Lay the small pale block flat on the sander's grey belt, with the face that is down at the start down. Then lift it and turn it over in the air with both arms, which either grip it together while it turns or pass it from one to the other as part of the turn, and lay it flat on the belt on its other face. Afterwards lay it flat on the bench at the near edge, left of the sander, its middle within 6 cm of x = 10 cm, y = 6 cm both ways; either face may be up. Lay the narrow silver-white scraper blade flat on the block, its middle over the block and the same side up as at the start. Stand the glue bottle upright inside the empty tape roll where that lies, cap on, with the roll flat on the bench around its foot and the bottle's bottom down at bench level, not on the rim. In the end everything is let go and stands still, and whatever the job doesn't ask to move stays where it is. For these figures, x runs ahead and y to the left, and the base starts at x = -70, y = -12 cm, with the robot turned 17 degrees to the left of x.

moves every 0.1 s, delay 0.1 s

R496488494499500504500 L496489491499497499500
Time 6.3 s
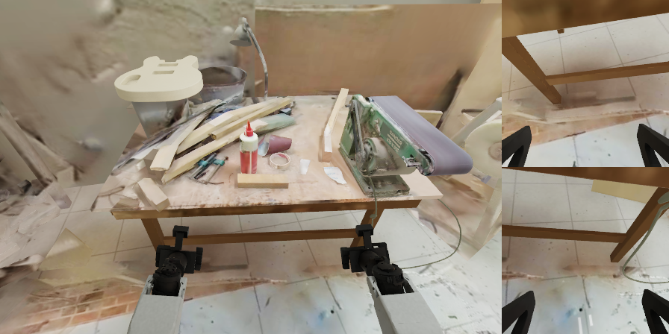C540 R590685370507560580599485503089e585656218 L447686370491560580599515500089e456656217 E500540

R492474488498500508500 L492478482498493497500
R487459483497499512500 L489465472498489495500
R484454479497499515500 L490461466497487493500
R483450477497499516500 L493458464497487493500
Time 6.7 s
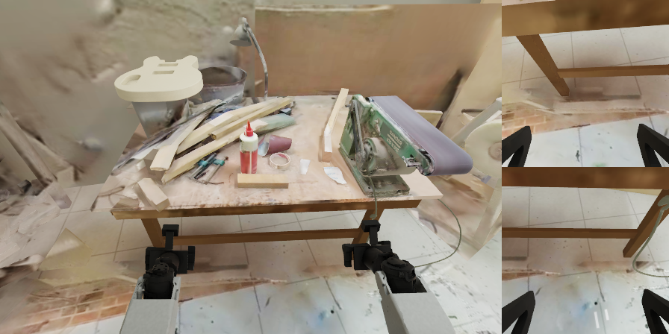C540 R586674365498563577600499504089e585656216 L442676362484562577599513510089e460656213 E500540

R483450477496499515500 L492461463498487493500
R491468483496498508500e584483496 L496475480499493495500
R497458480495499510500e585481501 L495474477496493495500e392490489
R492446477495498515500e582484506 L485460470495489495500e376494493
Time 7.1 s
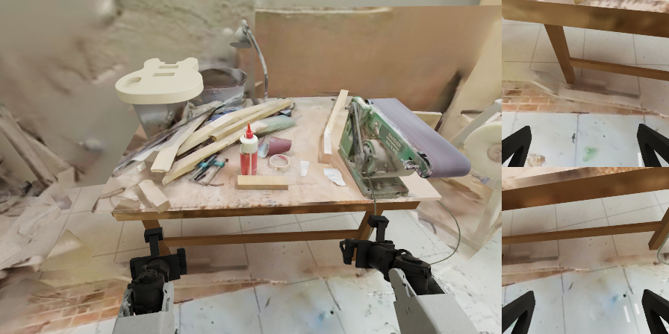C540 R575659356487564575599517503089e589650210 L433663347478565573597505524089e460652203 E500540

R487437476494497519500e578486512 L475448460494487495500e371493493
R483429475493497521500e565475512 L471441449492487495500e391479486
R485441479494496516500e557470510 L478450454491490496500e413475487
R487439483495496515500e543475513 L484460458489499498500e408468487
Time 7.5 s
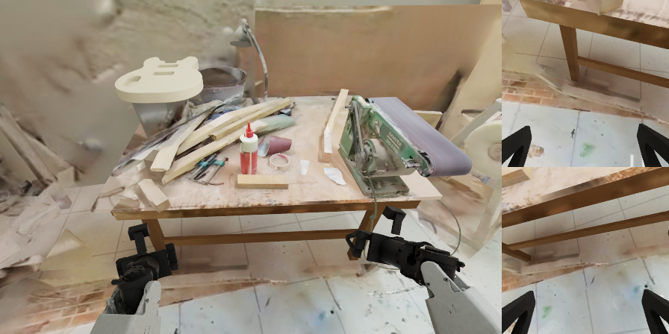C540 R578649354475565572594534501089e612649215 L433657346473566570594501535089e447654205 E500540

R493443487496497514500e531483515 L490472467488507500500e402464490
R495447492497499513500e521488516 L490479473488512502500e398457494
R497452496498499510500e518491519 L488482477489515504500e394452498
R497457499498499509500e521493521 L488484480489518505500e393448503
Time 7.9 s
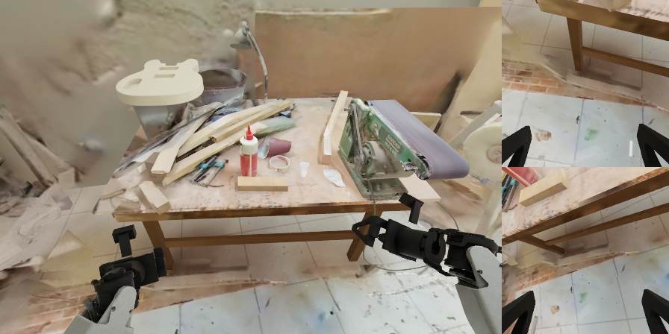C540 R570629346461563567585553500089e617640215 L425648335476572566595502532089e420644199 E500540

R498461500498499510500 L489487481489519505500e387435506
R502462501499499509500 L488486482488521505500e386424508
R502462502499500509500e540476517 L487486482488522506500e388415510
R499462502498500509500e548468517 L486486482487524506500e391408511
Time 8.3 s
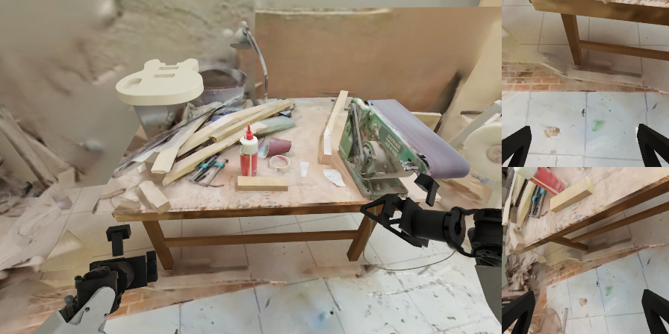C540 R569613345450558564575566498089e624636222 L422645332482575564598506521089e400634199 E500540

R502460502497499509500e552462518 L486486482487525506500e394399512
R506455505498499510500e545463520 L485487481486526506500e398392514
R507456507499500509500 L484486481486526506500e404376515
R506463507501501508500 L483486481486527506500e410361518
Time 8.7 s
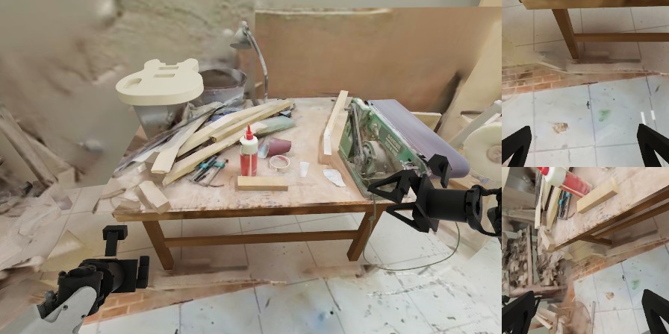C540 R567599346441553561565576496089e637626227 L420644329487578561599509508089e385622199 E500540

R501477503498500506500e498477497 L486488483487524505500e423362520
R498476501500499506500 L485491484487524506500e428354525
R500480500496498504500 L487499486489520505500e440366528
R501472502500500505500 L486503486488521505500e447365532
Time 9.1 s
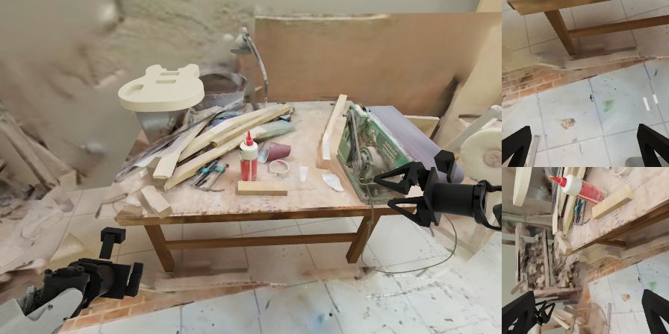C540 R574597349437547562557582496089e642626227 L423646327494582557599513493089e374604202 E500540

R501479502499500504500 L488509487490518504500e458383532
R500486499496498502500 L487511490492514504500e470403529
R500480501498499504500 L484509491492515505500e476409528
R500480500496498505500e499468493 L485506493494511504500e486432521
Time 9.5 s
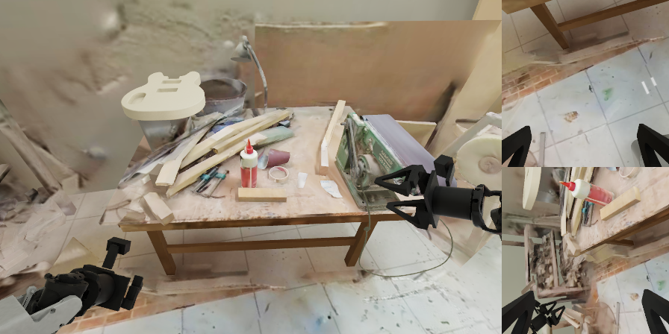C540 R573600348435544562552585494089e636628224 L419656322500586551597513478089e362587206 E500540

R499472502500499506500 L483496498496511504500e491442516
R501480501498499504500 L487486505499506503500
R501485500496498502500 L494483508
R500478501498499504500e496470495 L498486502499504500500
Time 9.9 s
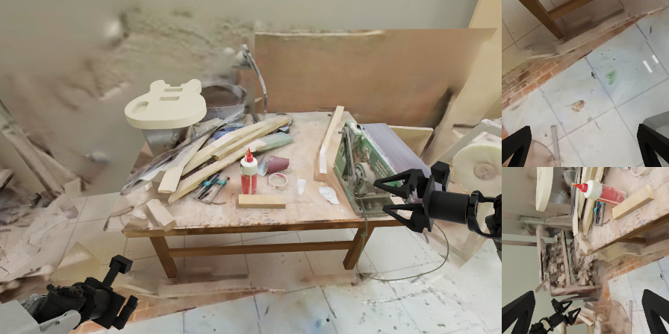C540 R574603349431540560547588494089e637631223 L416669317502589545593515466089e361579208 E500540

R500480500497499504500e501466494 L501492497497504499500e504477503
R500473501500500506500 L494490497497505501500e501469507
R501479501498499504500 L495485504499504501500
R499487499496498502500 L495482511
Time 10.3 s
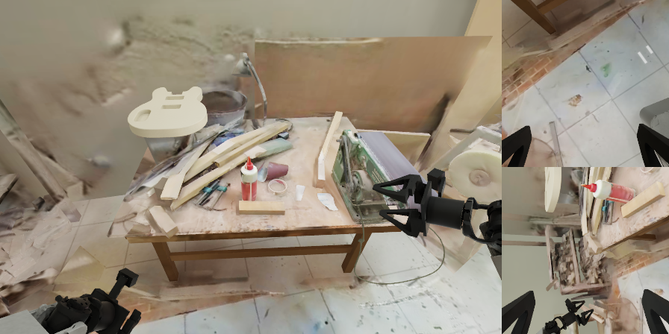C541 R574610350429537560540591492089e633634220 L414682315505592540590513458089e361585210 E500540

R500478501499499504500e496469496 L495485506499504501500
R500478500497498504500e501466495 L502492498498504499500
R500473502500500505500 L497489498497506501500
R501479501498499504500 L497490501498504501500
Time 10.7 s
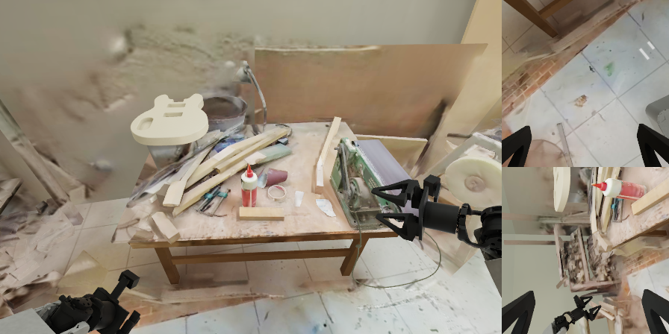C540 R573613351426533559535593491089e630635219 L411688317506592539587515452089e361588211 E500540

R499487499496498503500 L500489504e506480505
R501479501499499504500 L499487503499504500500e504476507
R500478501497498504500e500466497 L499487503499504500500
R499472502500500506500 L493485504499505501500
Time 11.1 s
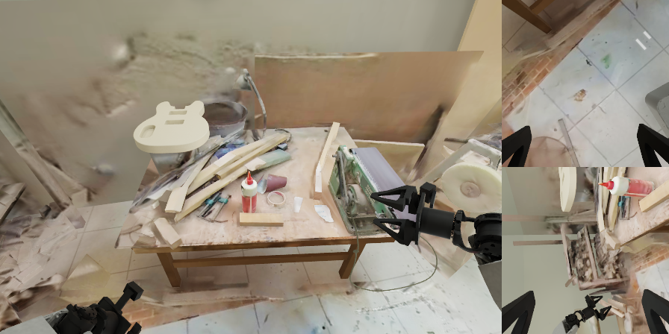C540 R572617352423530557529595490089e629636220 L410697313507594535584514448089e364591211 E500540

R501478501499499504500 L498489503499504500500
R501486499496498502500 L501490503
R501479501498499504500 L500490502498504500500
R500479500497498504500e501466497 L502491500498504500500
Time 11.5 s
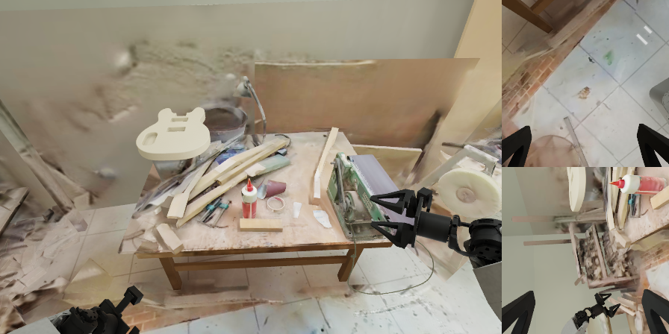C540 R574623356422527557524596488089e626639222 L407707319508594533580514442089e364597218 E500540

R499486499497498502500 L500490504
R500493499497499500500 L497487502498507501500
R500493499e516476498 L495485496494514501500
R499496499e519481498 L487485496493516503500
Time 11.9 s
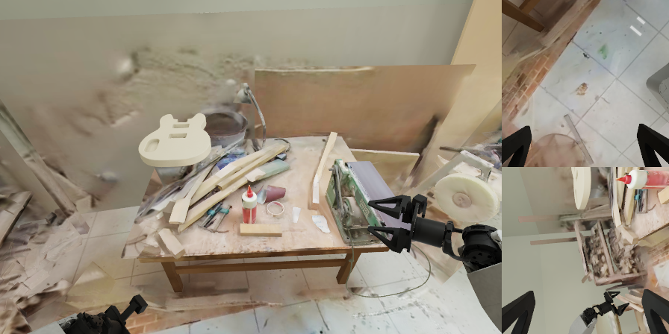C539 R576624353421524557520597486089e627636216 L410711313511596526573510432089e367597218 E500540

R502499498 L481484500494516505500
R503497499 L487487506498509503500
R496498499e503494500 L491488506498508502500
R495500498e510489500 L493492498496510501500
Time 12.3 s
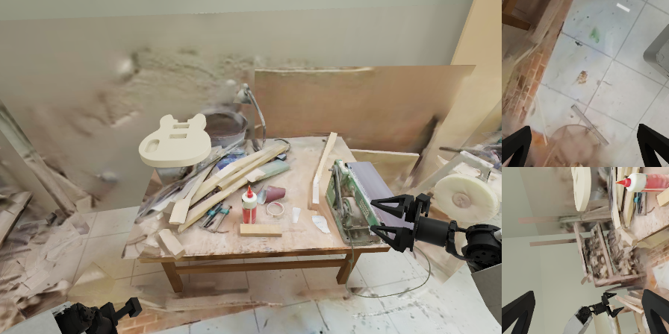C539 R577625352422525557520597485089e629634216 L405707312510598517558508419089e365591221 E500540

R502497500 L493494494495510502500
R506494502 L495493502498505501500
Re503494500 L494493502499504501500
R495500499e507491500 L495493501498505501500
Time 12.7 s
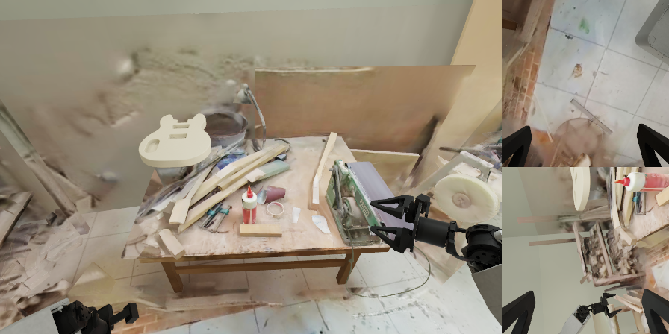C539 R578625352422526557521597485089e630634216 L403707309511599509548503413089e364589223 E500540

R498499500e506492500 L494493500497507502500
R505497501 L494493500497507502500
R504496501 L496492501498506501500
L497494504
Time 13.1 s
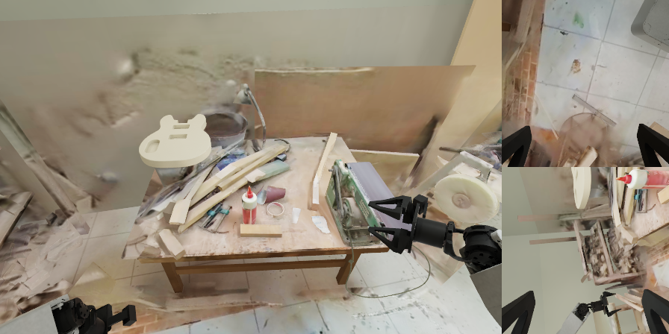C540 R573629347421525555521597486089e629638211 L398711299509599504541500409089e362593215 E500540

R497501499 L498496504
L500497502
R501498500 L501498501
R501498500 L501498501
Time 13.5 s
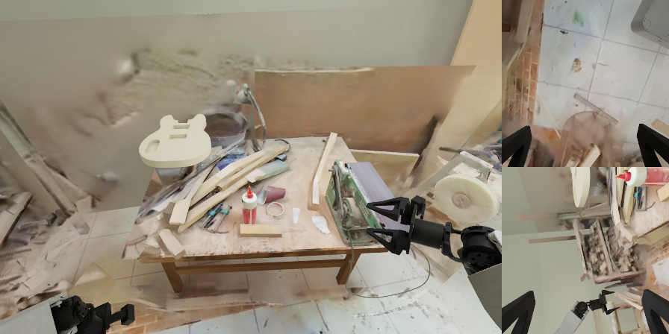C540 R572631346420526555521597485089e629638211 L397710300509600504540500408089e362592215 E502542

R500498500 L501498502
R500498500 L501498502
L501498501
L500498501
L500498501
R500498501 L501498501
L500498500
L500498500
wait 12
E621590
E621590
E583543
E522505
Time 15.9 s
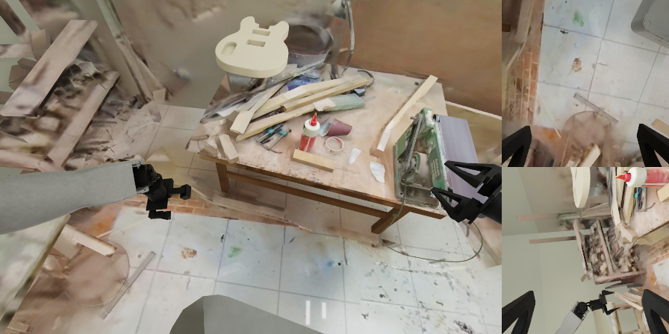C558 R611625322443526578515597479089e620633176 L430705337510600501507500400089e369586270 E519557

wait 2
B504497497
B508494494
B512491492
B514488489
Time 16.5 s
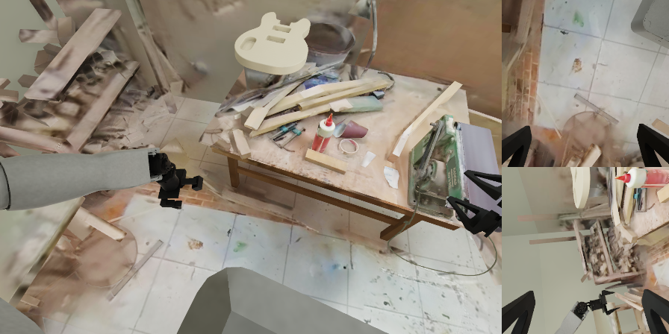C558 R619625314450526583513597478089e615632168 L440704345510600500498500400089e373586282 E524558

B515487489
B515487488
B515487489
B515487489
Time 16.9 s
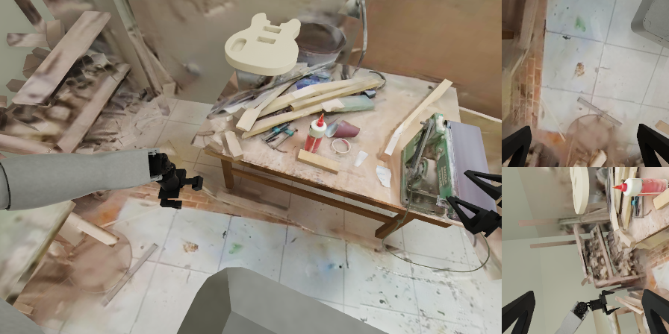C558 R618628314450526583513597478089e615636168 L439708344510600500499500400089e373590281 E524558

B515487489
B515487488
B516487488
B516487488
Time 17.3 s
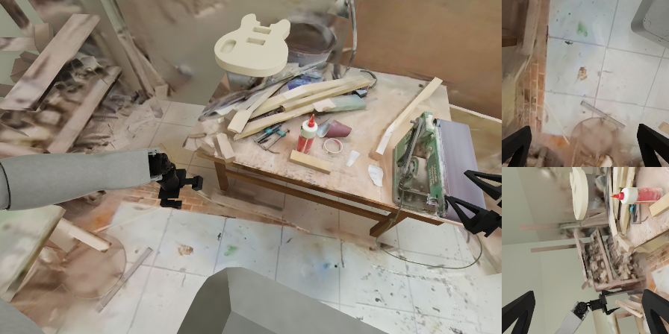C558 R616625318450526583513597478089e612633171 L437705348510600500498500400089e370586286 E524558

B516487489
B516487489
B515487489
B515487489
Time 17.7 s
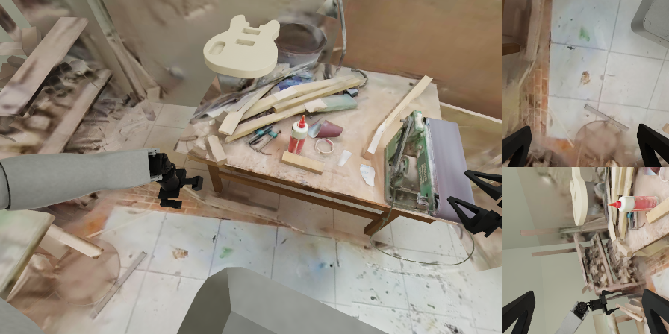C558 R617625317449526582513597478089e614633170 L437705346510600500499500400089e371587283 E524558

B515487489
B515487488
B515487488
B516487488
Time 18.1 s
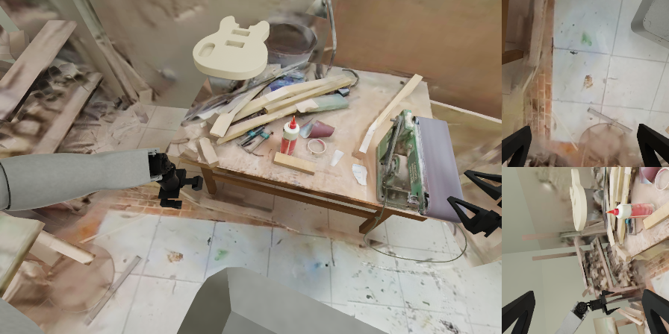C558 R618624315450526583513597478089e614632168 L439704345510600500498500400089e372586283 E524558

B516487489
B516487489
B516487489
B515487489
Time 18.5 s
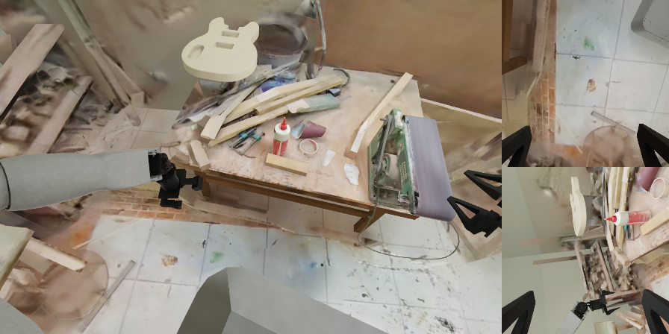C558 R617625316450526583513597478089e612633170 L438705347510600500498500400089e371587285 E524558

B515487489
B515487488
B515487488
B516487489
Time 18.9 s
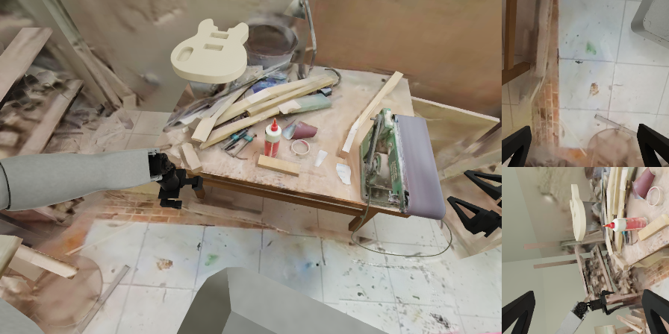C558 R615626315450526582513597478089e612633168 L435705344510600500499500400089e369587281 E524558

B516487489
B516487489
B516487489
B515487489
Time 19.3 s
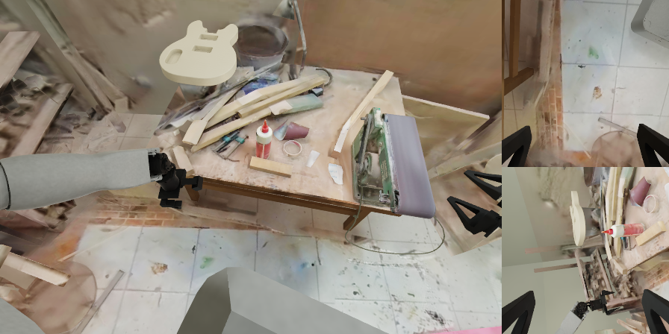C558 R615624315450526583513597478089e610631169 L435703346510600500498500400089e368585284 E524558

B515487489
B515487489
B515487488
B516488488
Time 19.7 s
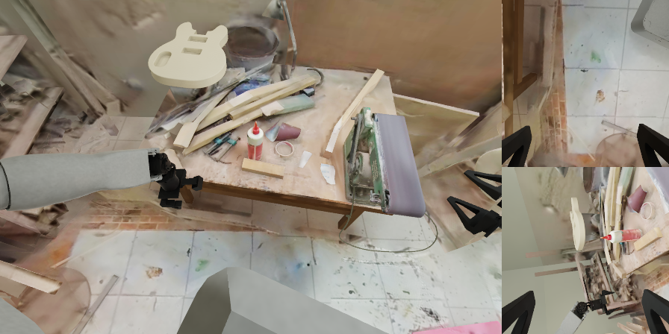C558 R621628314451526583513597478089e615635167 L442707346510600500497500400089e375589285 E524558

B516488489
B516488489
B516487489
B516487489
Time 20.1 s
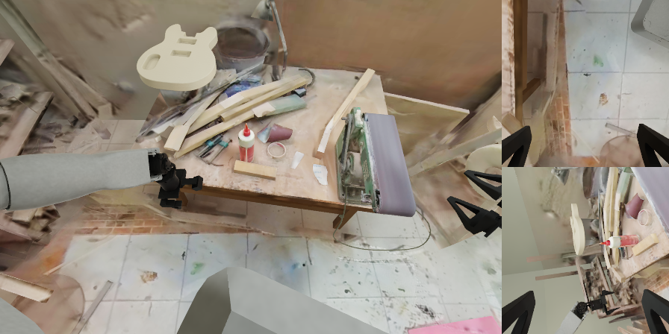C558 R612625318450526583513597478089e608633171 L433705348510600500498500400089e366587286 E524558

B516487488
B515487488
B515487488
B515487489
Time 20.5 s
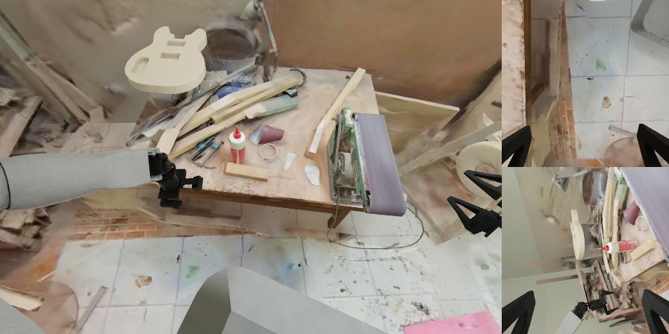C558 R614623320449526582513597478089e611630174 L435702349510600500499500400089e368584286 E524558

B516487489
B516487489
B516487489
B516487489
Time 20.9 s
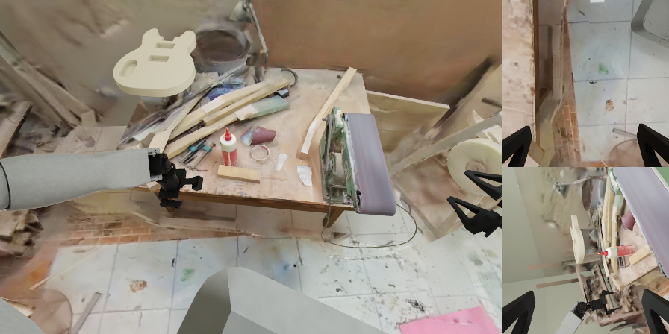C557 R620625319450526582513597478089e617633172 L441705348510600500499500400089e375587286 E524558

B516487489
B516487488
B515487488
B515488488
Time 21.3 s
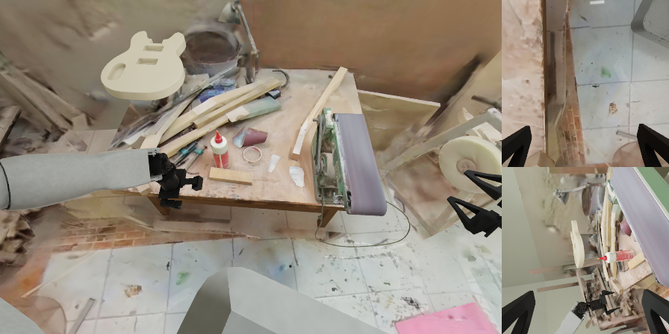C557 R617625311451526583513597478089e611633165 L438705344510600500497500400089e370587282 E524558

B515488489
B516488489
B516487489
B516487489
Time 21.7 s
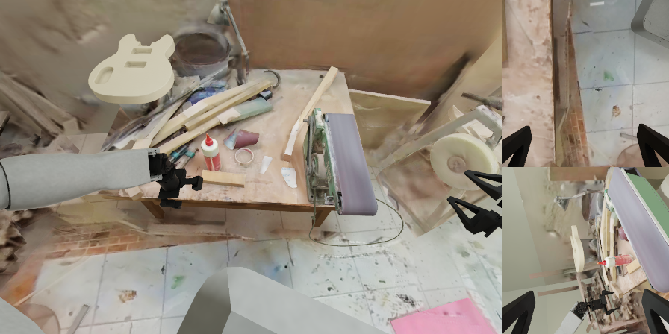C558 R618625319449526582513597478089e615632172 L439704348510600500499500400089e373586285 E524558

B516487489
B516487489
B516487489
B516487489
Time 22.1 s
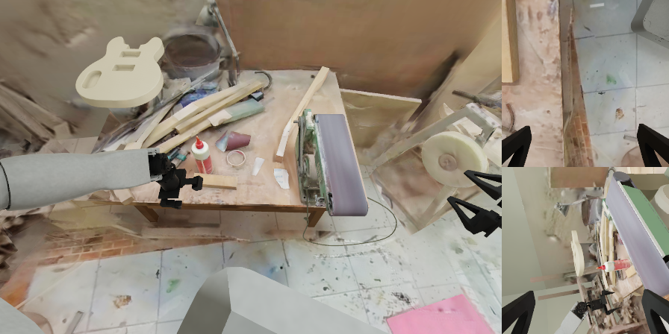C559 R617625314450526582513597478089e614632167 L438704343510600500499500400089e371586281 E524558

B516487488
B515488488
B515488489
B515488489
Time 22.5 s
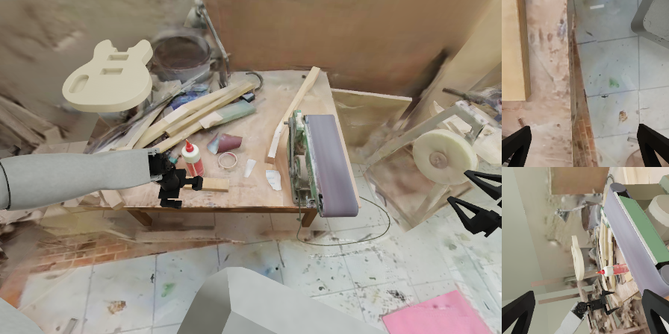C558 R618626316450526583513597478089e613633170 L439705347510600500498500400089e372587285 E524558

B516488489
B516487489
B516487489
B516487489
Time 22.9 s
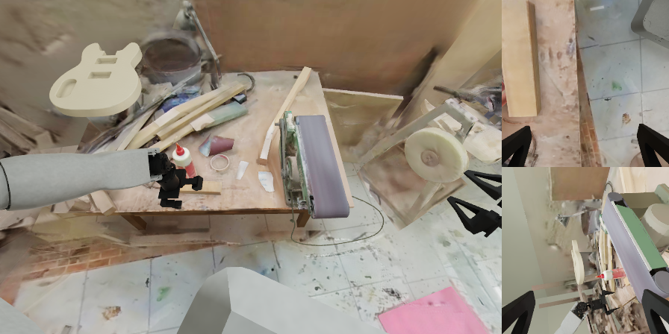C559 R621625315449526582513597478089e618632168 L442704344510600500499500400089e376586281 E524558

B516487489
B516487488
B516487488
B516488489
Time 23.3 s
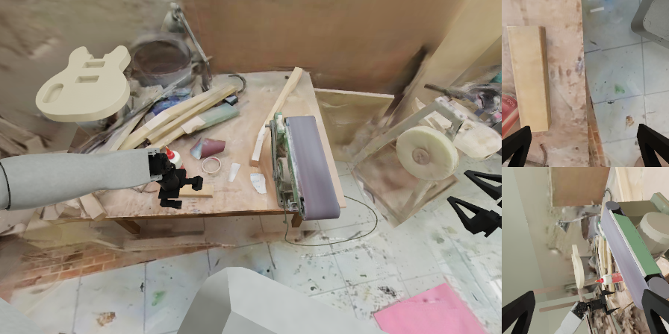C558 R616624317449526582513597478089e613631170 L437703346510600500499500400089e370585283 E524558

B516488489
B516488489
B516487489
B512490492
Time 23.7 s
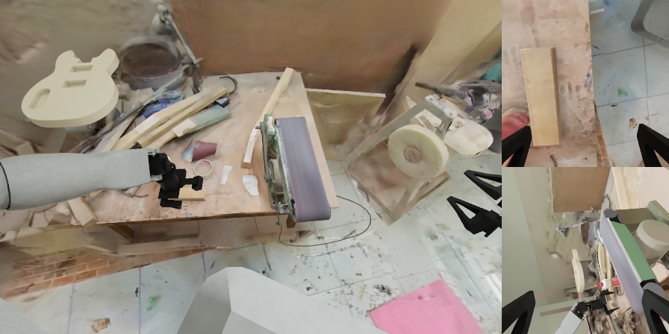C558 R615623316450526583513597478089e611631169 L436703346510600500499500400089e369585283 E524558

B508493495
B504497498
hold
hold
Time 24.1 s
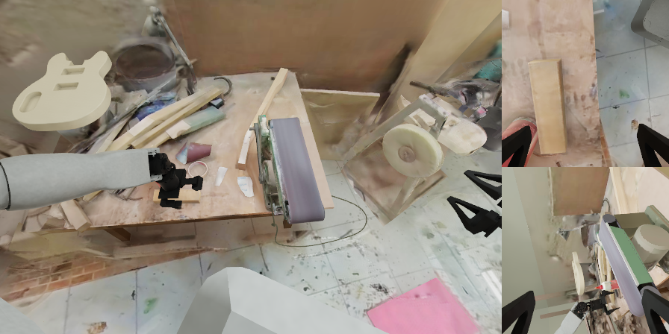C558 R618625314450526583513597478089e614633167 L439705344510600500498500400089e372587282 E524558

hold
L498508506
L496518513500500501500
L496526519500500502493
L500529518500500501493
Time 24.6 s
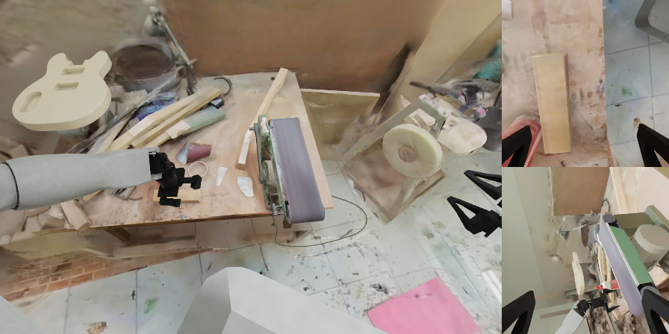C558 R618625314450526583513597478089e614633167 L436709348508600500499500400088e374590282 E524558

L501525517
L499526518500499501495
L497528519500499502495
L498526520
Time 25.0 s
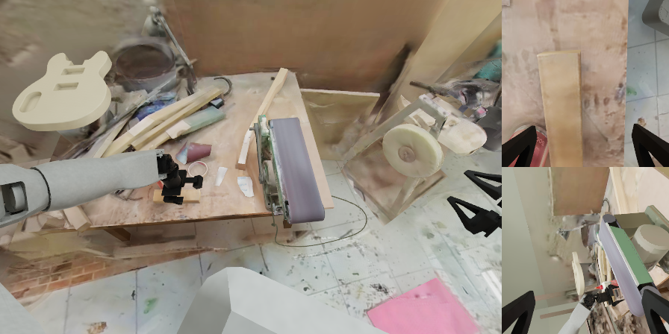C558 R618625314450526583513597478089e614633167 L433721355506600500499500400079e381600284 E524558

L503525513
L502524509
L500522507
L501518503
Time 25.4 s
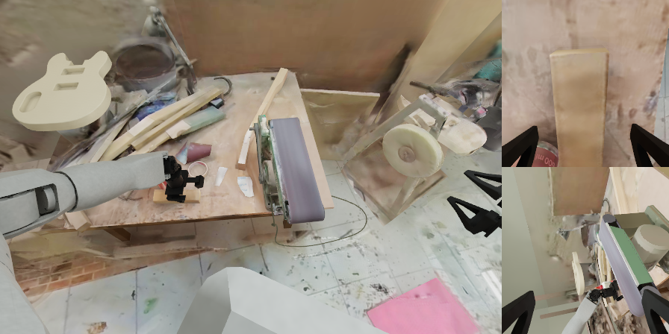C558 R618625314450526583513597478089e614633167 L433730360505600501500501400077e388607286 E524558

L503513502
L503510501
L502508501
L502507501
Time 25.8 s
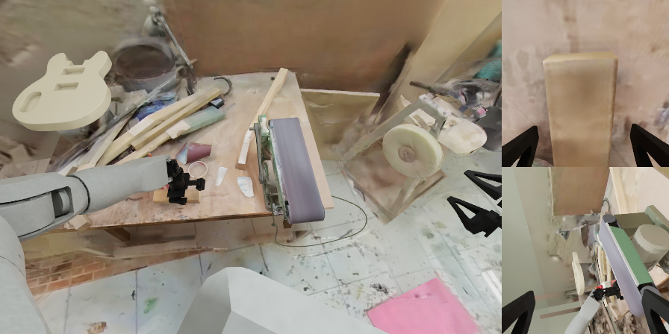C558 R618625314450526583513597478089e614633167 L433737360505600500500500400077e393611287 E524558

L501506501
L502506501
L501507501
L502505501
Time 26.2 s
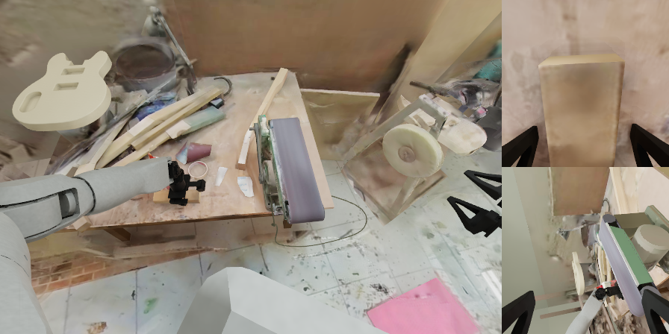C558 R618625314450526583513597478089e614633167 L432740361505600500500500400077e395613287 E524558

L502501500500500501460
L502499500500500501460
L501498501500500500460
L501498501500500500460
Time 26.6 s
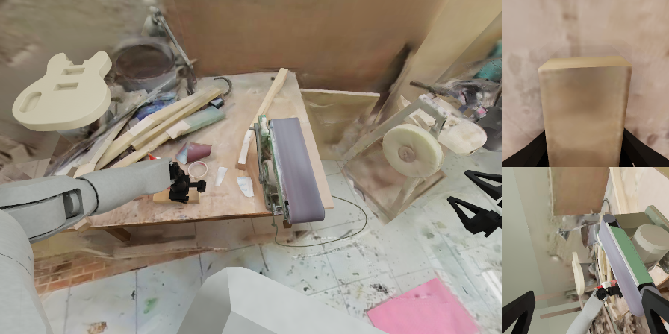C558 R618625314450526583513597478089e614633167 L432741361505600500500500400051e396614287 E524558

L502498500500500500460
L502498501500500500460
L501498501
L501498500
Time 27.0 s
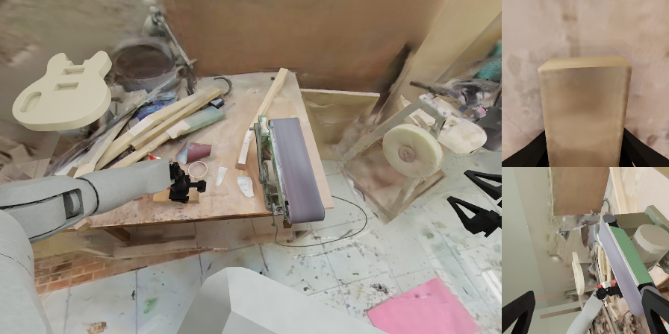C558 R618625314450526583513597478089e614633167 L433741361505600500500500400051e396614287 E524558

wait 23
L501491500500499500490
L502485498500497500490
L505487499500490499490
L502492505500483500490
